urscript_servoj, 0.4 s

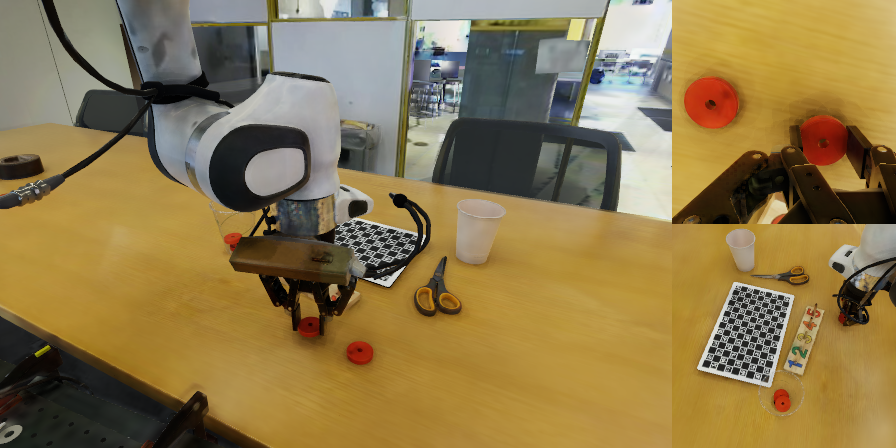R joints -18 19 -2 -149 4 170 -33, 402 -150 20, 1 0 -100, -17 99 0, 37. Camera -3 -359 407, 83 34 -44, 38 -92 0
servoj([-0.3098, 0.3339, -0.0402, -2.6059, 0.0636, 2.9714, -0.5784])
rq_move(148)

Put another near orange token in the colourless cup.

servoj([-0.1393, 0.1571, -0.0487, -2.5597, 0.0014, 2.7405, -0.3581])
rq_move(254)
